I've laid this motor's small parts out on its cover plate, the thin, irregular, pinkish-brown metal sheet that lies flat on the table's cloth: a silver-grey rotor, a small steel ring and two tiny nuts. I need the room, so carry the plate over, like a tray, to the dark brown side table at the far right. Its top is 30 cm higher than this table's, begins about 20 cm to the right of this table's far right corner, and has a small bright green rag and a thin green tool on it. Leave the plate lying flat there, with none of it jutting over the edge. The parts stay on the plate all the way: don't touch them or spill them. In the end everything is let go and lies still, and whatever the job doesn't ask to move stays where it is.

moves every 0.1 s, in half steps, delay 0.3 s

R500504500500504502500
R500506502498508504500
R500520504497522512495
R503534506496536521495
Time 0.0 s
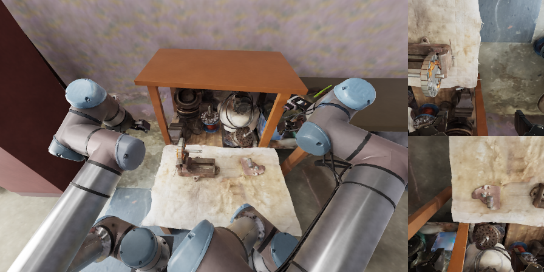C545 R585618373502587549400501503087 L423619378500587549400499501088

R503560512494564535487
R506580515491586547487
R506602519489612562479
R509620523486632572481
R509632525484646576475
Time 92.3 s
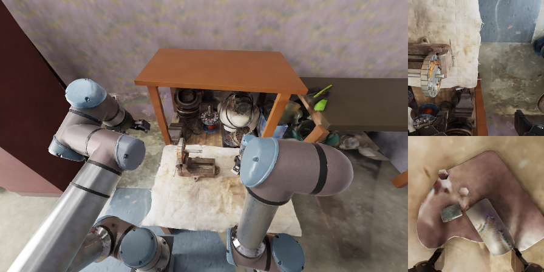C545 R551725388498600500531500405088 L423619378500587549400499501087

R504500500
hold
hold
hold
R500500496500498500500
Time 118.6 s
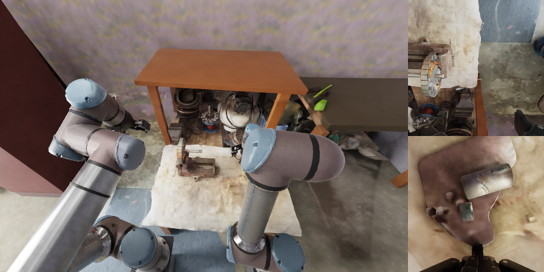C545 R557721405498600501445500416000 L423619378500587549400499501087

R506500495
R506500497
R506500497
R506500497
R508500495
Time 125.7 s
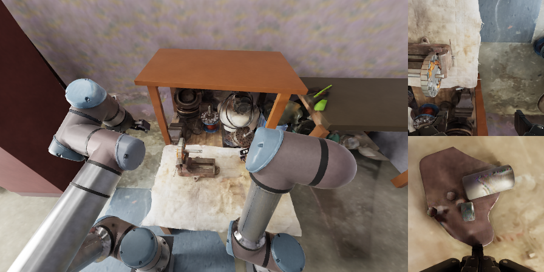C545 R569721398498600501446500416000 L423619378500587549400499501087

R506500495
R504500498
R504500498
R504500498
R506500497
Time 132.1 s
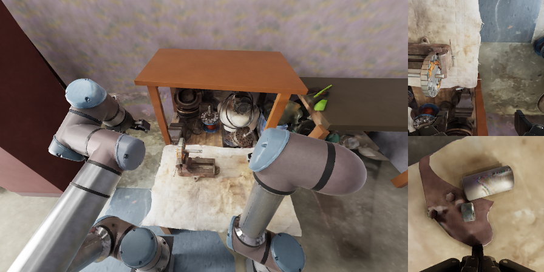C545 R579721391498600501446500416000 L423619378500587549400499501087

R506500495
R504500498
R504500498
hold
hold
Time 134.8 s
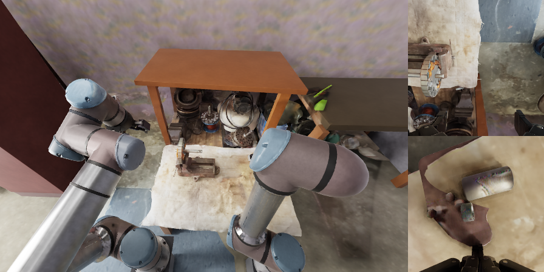C545 R581721390498600501446500416000 L423619378500587549400499501087

hold
hold
R502500504
R502500504
R502500504
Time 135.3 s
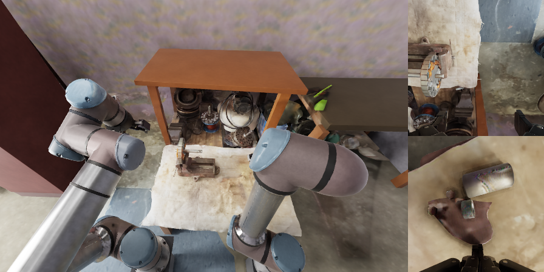C545 R581721391498600501446500416000 L423619378500587549400499501087

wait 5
R502500498
R504500498
R506500495
R506500495
R506500495
R506500495
R506500495
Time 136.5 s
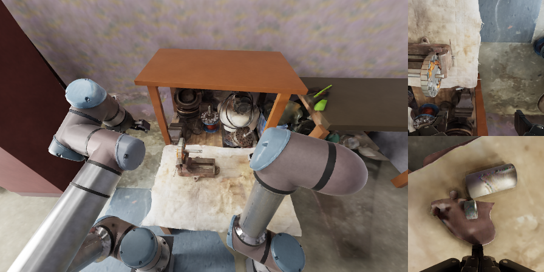C545 R582721391498600501446500416000 L423619378500587549400499501087

R506500495
R505500493
R507500493
R507500493
R507500493
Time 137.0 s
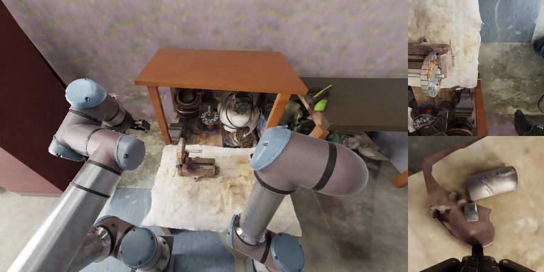C545 R582721391498600501446500416000 L423619378500587549400499501087

R507500493
R507500493
R508498495
R506498495
R506498495
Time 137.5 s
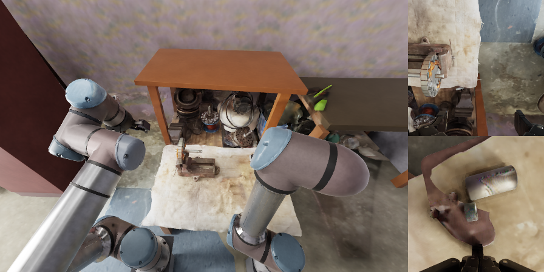C545 R583721390498600501446500416000 L423619378500587549400499501087

R505500493
R507500493
R507500493
R507500493
R508500495
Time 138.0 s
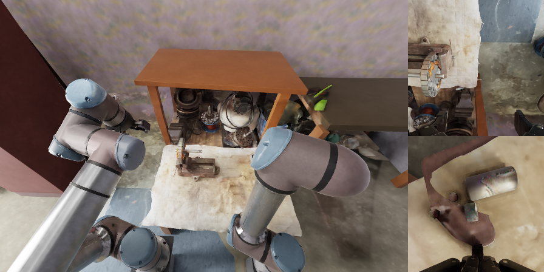C545 R584721389498600501446500416000 L423619378500587549400499501087

R508500495
R508500495
R507498493
R505498493
R505498493
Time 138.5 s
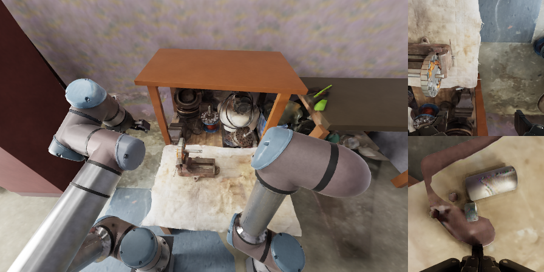C545 R586721389498600501446500416000 L423619378500587549400499501087

R505500493
R507500493
R507500493
R508500495
R508500495
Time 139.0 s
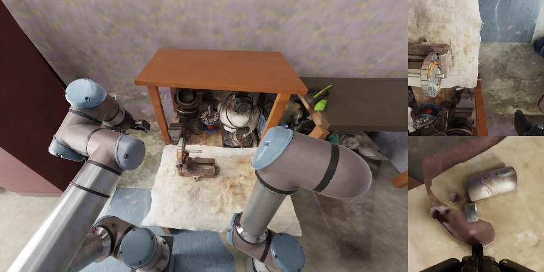C545 R586721388498600501446500416000 L423619378500587549400499501087

R508500495
R507500493
R507498493
R505498493
R505498493
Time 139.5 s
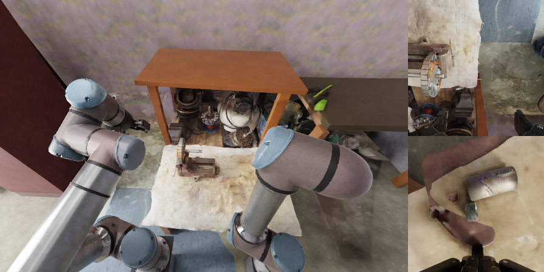C545 R588721387498600501446500416000 L423619378500587549400499501087

R505500493
R507500493
R508500495
R506500495
R504500498
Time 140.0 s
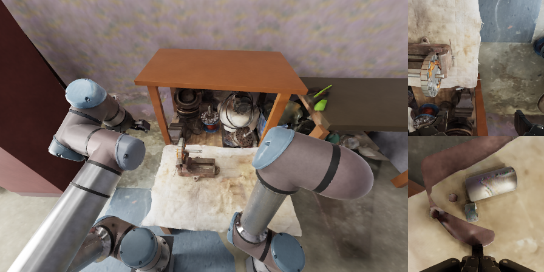C545 R588721387498600501446500416000 L423619378500587549400499501087

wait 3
R500498498
R498498498
R496486500500492500500
R494476503500484500500
R492454505500458498500
R495432507500436498500
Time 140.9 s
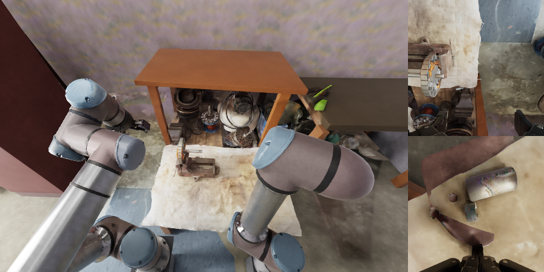C545 R589721386498600501446500416000 L423619378500587549400499501087

R502422504500402496500
R508418499500376496500
R519432494500352498514
R529446491500334498506
R539462486500322500510
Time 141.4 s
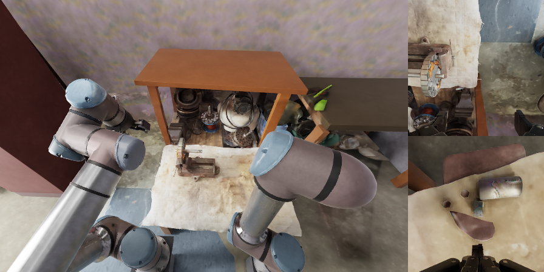C545 R589713386499600500474500403000 L423619378500587549400499501087

R544474483500314500510
R548480482500306500507
R550482480500298500505
R554484480502290500511
R558486477500282500509
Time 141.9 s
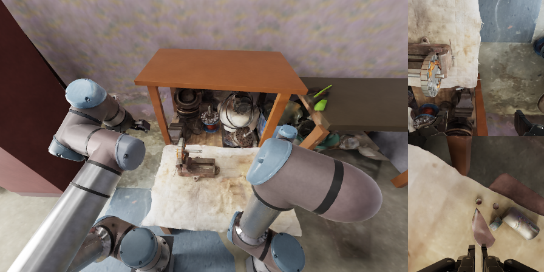C545 R593707384500600499552500415008 L423619378500587549400499501087

R562488475500274500511
R563490473500264500509
R567490470500256502510
R571492468500248502508
R575492467500238502510
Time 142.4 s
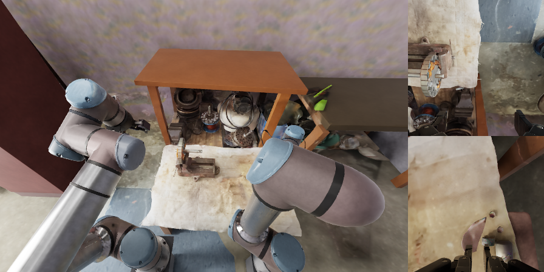C545 R599705382500600500598500480019 L423619378500587549400499501087

R579492467500230502508
R581492465506222501509
R585492464510214501507
R589494464522206502505
R590496462533198504500
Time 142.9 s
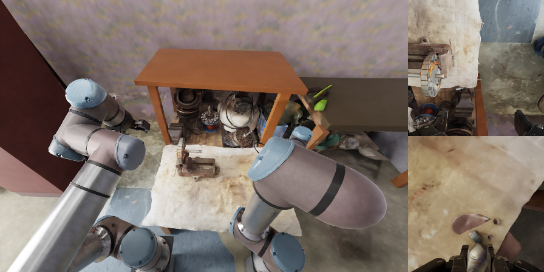C545 R605704379500600500586500551028 L423619378500587549400499501087

R590498460547194509500
R590500460560192517500
R588502460578200531500
R586504462594208550500
R583506467613226572500
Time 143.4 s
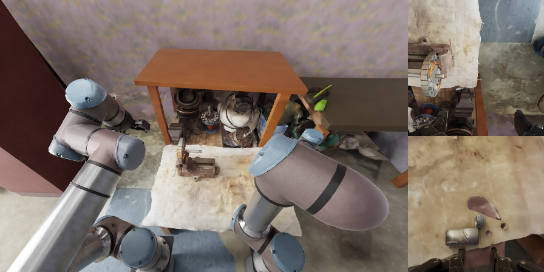C545 R613704376497600503517497598034 L423619378500587549400499501087

R581508471628242596500
R585524472638270621500
R590536474647296644500
R594548477647330659500
R598560479642362669500
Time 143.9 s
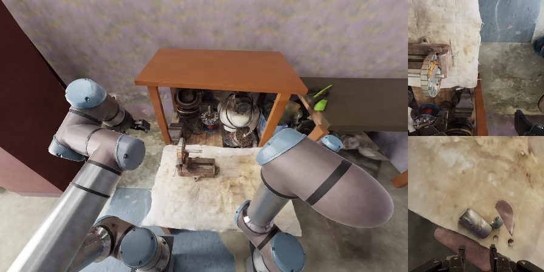C545 R618705373477597509452480586034 L423619378500587549400499501087

R595558483629390661500
R589554486615418648500
R579544489599442628500
R566534493580462602500
R550524496559480574500
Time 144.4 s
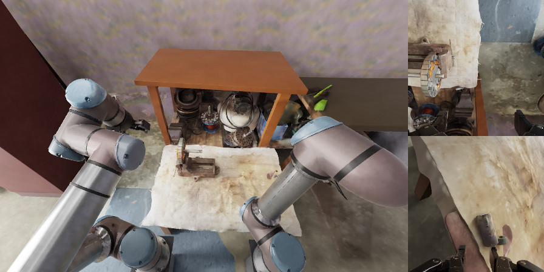C545 R624710371431572509437434541034 L423619378500587549400499501087

R534514498537492544500
R518508500521498524500
R510506501509500511500
R506504501505500506500
R504502502
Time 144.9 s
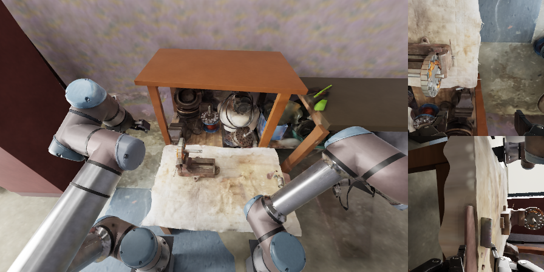C545 R631714369407533513467406506034 L423619378500587549400499501087

hold
hold
hold
hold
hold
